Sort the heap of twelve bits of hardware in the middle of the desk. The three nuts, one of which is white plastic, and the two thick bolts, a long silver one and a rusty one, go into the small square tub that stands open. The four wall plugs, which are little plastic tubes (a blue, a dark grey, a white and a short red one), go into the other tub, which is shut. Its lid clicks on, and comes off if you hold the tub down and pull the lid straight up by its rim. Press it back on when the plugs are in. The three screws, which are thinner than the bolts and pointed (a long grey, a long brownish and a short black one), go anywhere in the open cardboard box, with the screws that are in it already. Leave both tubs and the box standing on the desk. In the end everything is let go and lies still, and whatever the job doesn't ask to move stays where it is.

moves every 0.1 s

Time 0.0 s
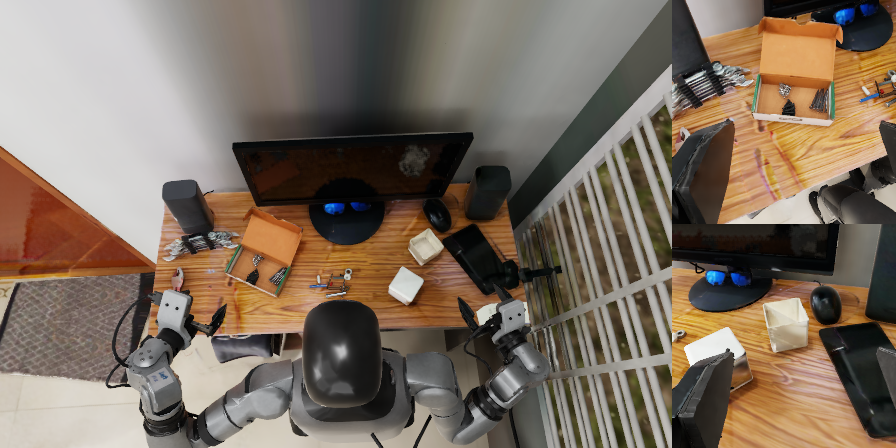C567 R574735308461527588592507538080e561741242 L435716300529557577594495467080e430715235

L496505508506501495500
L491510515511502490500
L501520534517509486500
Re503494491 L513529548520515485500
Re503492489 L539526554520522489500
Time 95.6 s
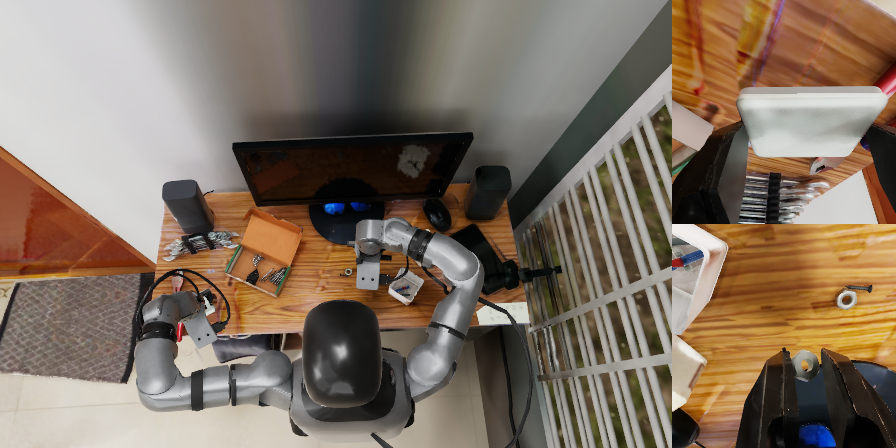C567 R520751331500600500401500516017e558696308 L417760305490597521412500453064e426692258

R558492518498555502490
R561498521499555501490
R564502523500550501490
R567502525500546500490
R552510520500528500490
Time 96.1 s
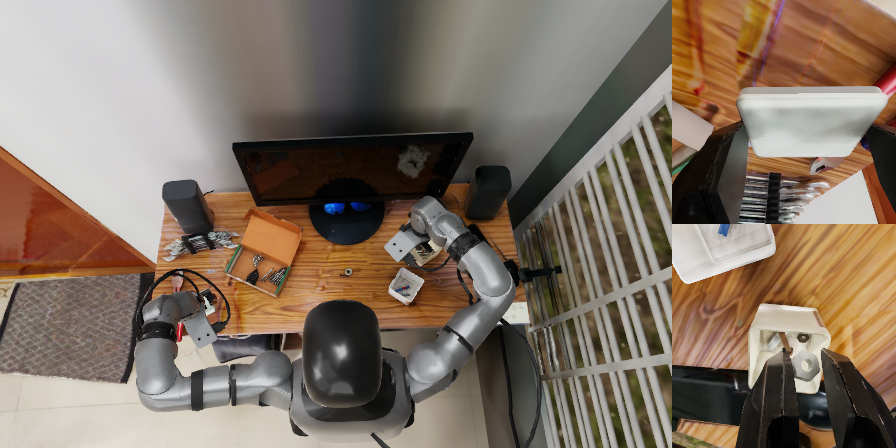C567 R547750341500600499440500580017e570696301 L417760305490597521412500453064e426692258

R535517513500513500490
R517523506
R508525503
R504526501
R504526501
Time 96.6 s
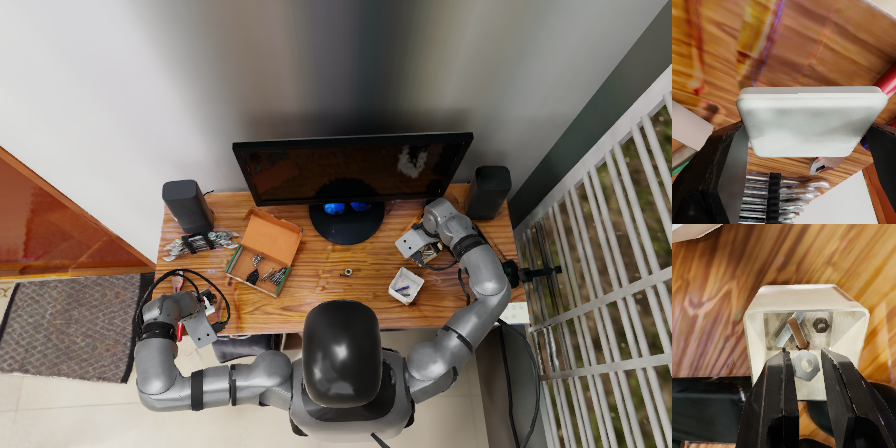C567 R553761343498600499445500584017e570700302 L417760305490597521412500453064e426692258

R504521501
R504516501
R504509500
R503505500
R503502499
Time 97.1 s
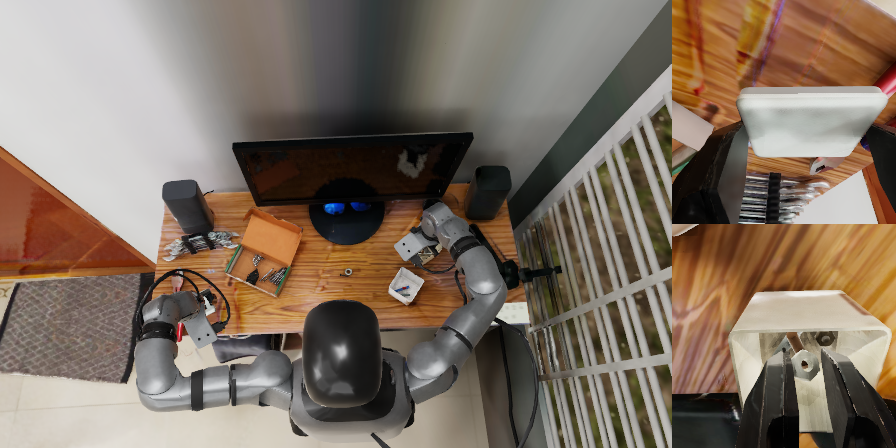C567 R553765343498600499445500584017e569703303 L417760305490597521412500453064e426692258

R503502499
R503502499
R503502499
R503502499
R503502499
R503502499
R503502499
R503502499
R503502499
R502501499
R502501500
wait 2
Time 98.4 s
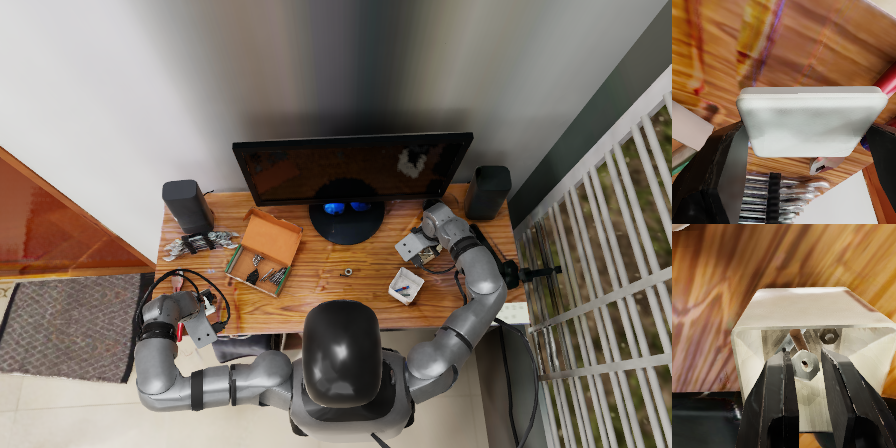C567 R554766343499600499446500584017e569703303 L417760305490597521412500453064e426692258

hold
hold
R500500500500500500514
R500500500500500500509
R500499500500500500506
R500499500
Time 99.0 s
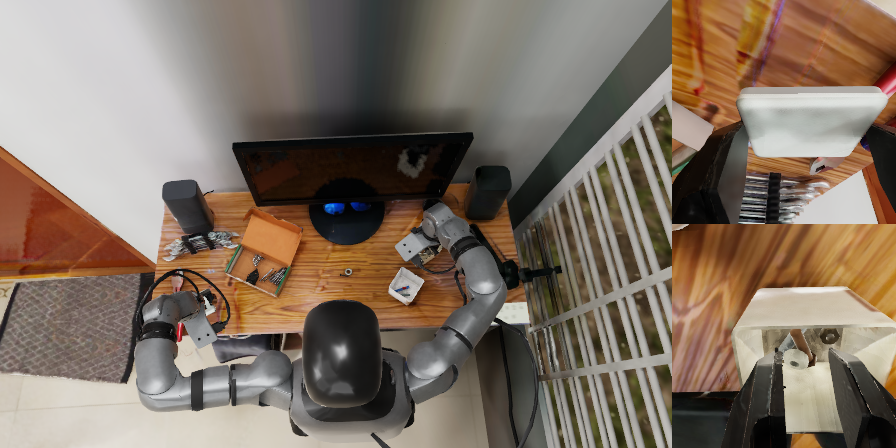C567 R554766343499600499446500584025e569703303 L417760305490597521412500453064e426692258

R500482500
R499466500
R480455495500489501500
R460455490499478501500
R439474483499468501500
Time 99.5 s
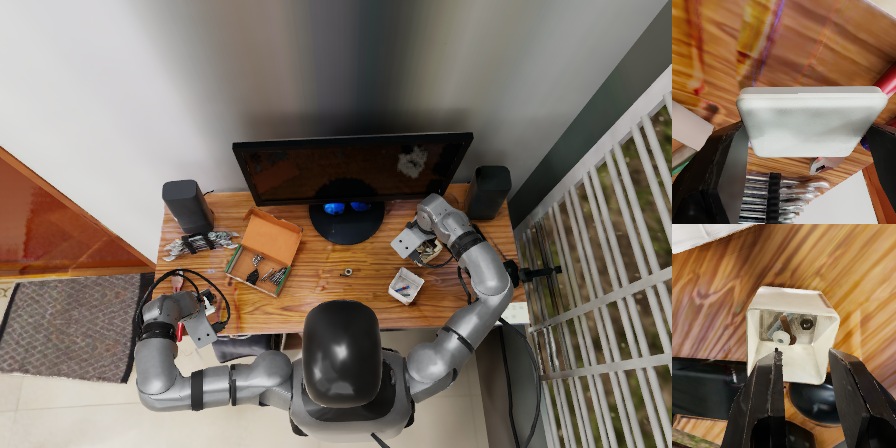C567 R546751342500600500433500574025e568697303 L417760305490597521412500453064e426692258

R428492480499463501500
R423508478499461501500
R425513481501461500500
R436522484502467500500
R446529487502473500500
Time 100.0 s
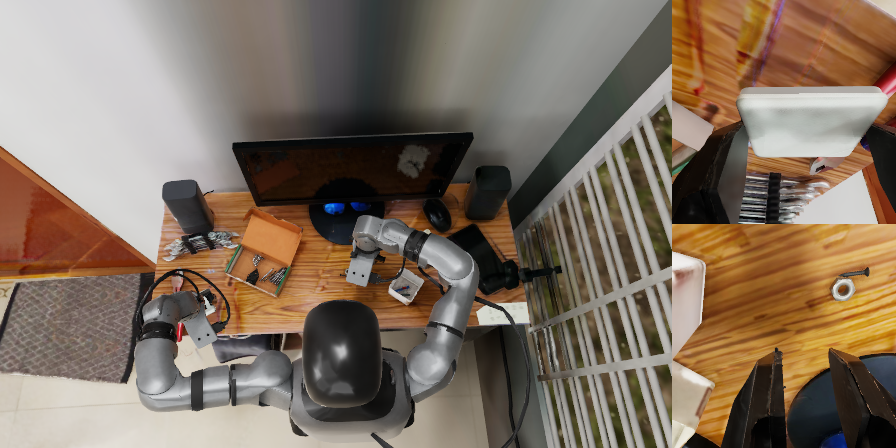C567 R514757331500600498403500525025e554700310 L417760305490597521412500453064e426692258

R465527494502485500500
R477524497501493500500
R491512500
R496505501
hold
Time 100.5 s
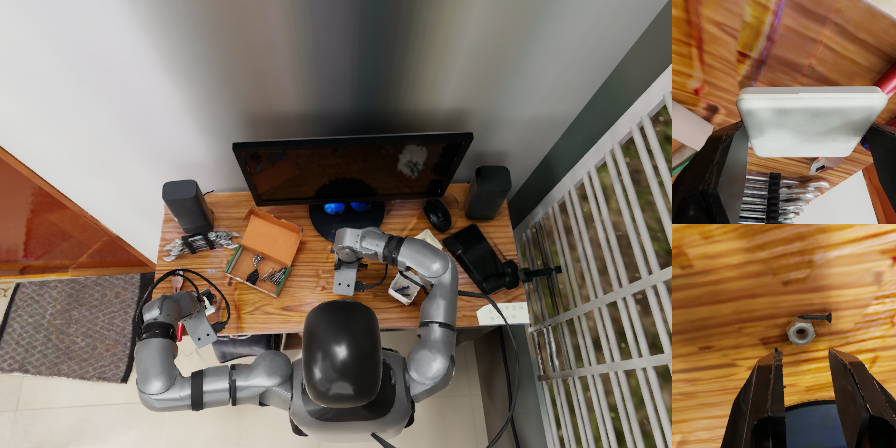C567 R506764329500600499401500515025e546705312 L417760305490597521412500453064e426692258

hold
hold
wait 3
R499506499500500500505
R499513499500500500505
R500517500
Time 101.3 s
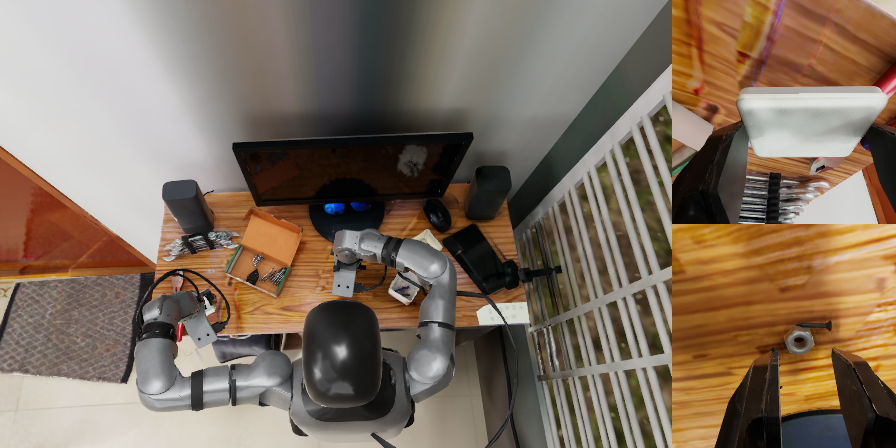C567 R505767329500600498401500515029e546706312 L417760305490597521412500453064e426692258

R502517502
R502513502
R501510501
R501505501
R501502501
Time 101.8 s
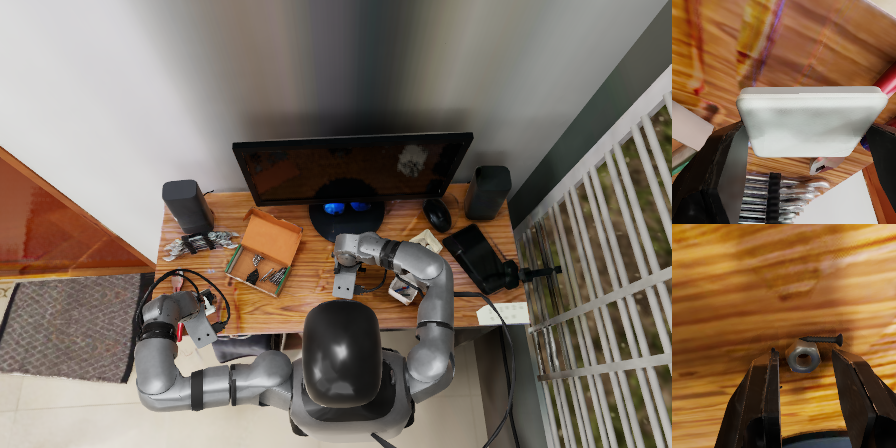C567 R505772329500600499401500516029e545709312 L417760305490597521412500453064e426692258

hold
hold
hold
hold
R500500500500500500471
R500500500500500500471
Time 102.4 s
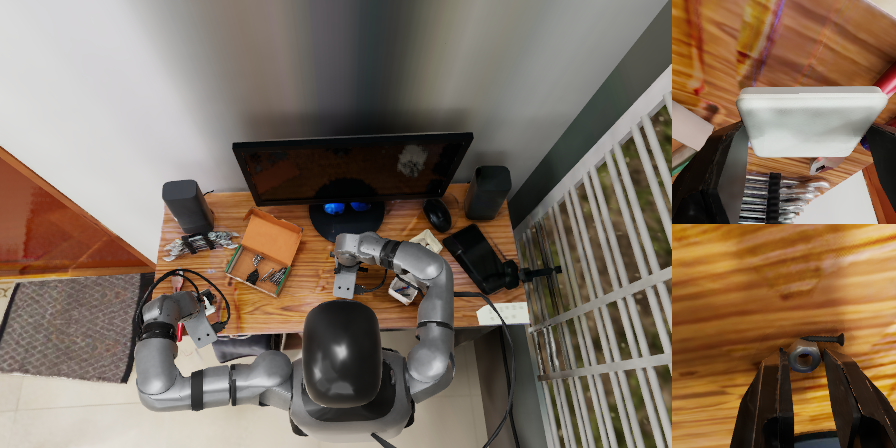C567 R506772329500600499401500516020e545708312 L417760305490597521412500453064e426692258

R500500500500500500482
R500500500500500500482
R500500500500500500482
R502484500500501500490
R503468501500503500490
R512448503500513501490
R520439503499523502490
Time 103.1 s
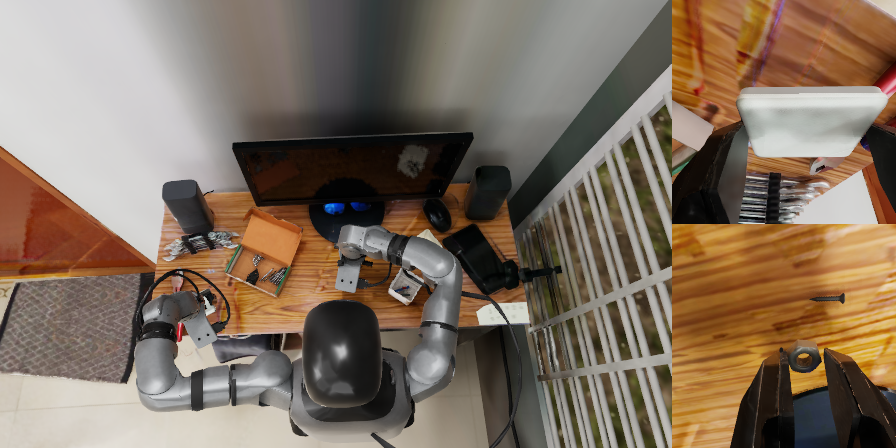C567 R510760332501600501403501526020e550703311 L417760305490597521412500453064e426692258

R541452507499532502490
R553470509498535502490
R564488513499537501490
R566496515499536501490
R566500516499531501490
